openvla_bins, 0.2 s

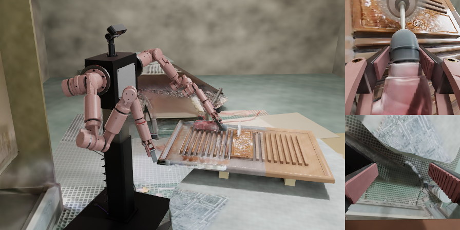R -90 205 1512, 28 93 25, 32 15 -93, 81. L 319 81 2101, 50 82 -27, -42 -5 -91, 45. Camera 1754, 0 -94 -34

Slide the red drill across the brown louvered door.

128 128 128 128 128 128 255 127 129 124 129 129 126 0
